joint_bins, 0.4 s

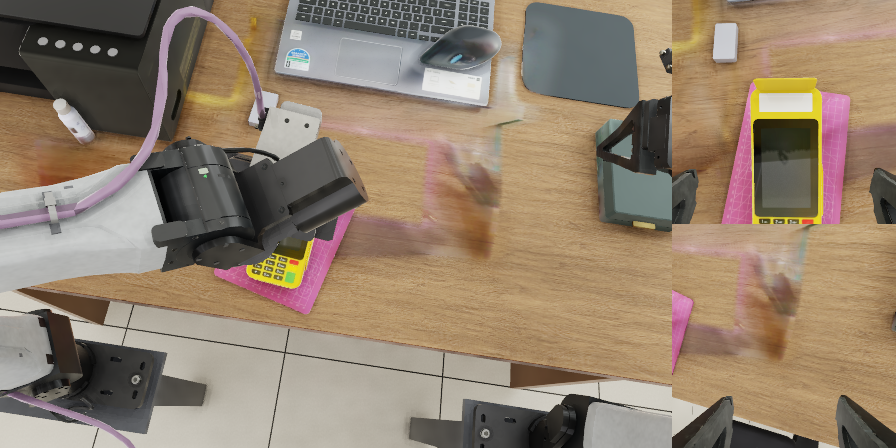R joints -7 84 89 -80 -18 -11, 298 -293 257, 28 27 -92, 15 -96 -24, 53. L joints -60 84 63 -47 -31 -47, 239 71 176, 61 -4 -79, -9 -100 -2, 89. Camera -3 8 714, 35 -1 -94, 14 -99 6

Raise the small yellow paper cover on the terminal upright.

done
